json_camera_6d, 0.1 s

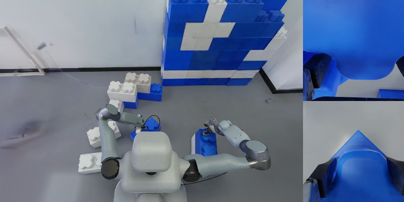R 487 284 1347, -20 32 92, 80 -50 35, 69. L -111 296 1513, 1 40 92, -100 -6 4, 81. Camera 1595, 1 -55 -84
{"right": {"position": [0.487, 0.284, 1.347], "rotation": [-0.569, -0.807, 0.154, 0.796, -0.495, 0.347], "gripper": 0.069}, "left": {"position": [-0.111, 0.296, 1.513], "rotation": [-0.068, 0.916, -0.395, -0.998, -0.059, 0.036], "gripper": 0.081}}

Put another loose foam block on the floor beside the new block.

{"right": {"position": [0.488, 0.284, 1.350], "rotation": [-0.566, -0.809, 0.157, 0.800, -0.492, 0.343], "gripper": 0.028}, "left": {"position": [-0.110, 0.297, 1.513], "rotation": [-0.072, 0.915, -0.397, -0.997, -0.062, 0.037], "gripper": 0.082}}
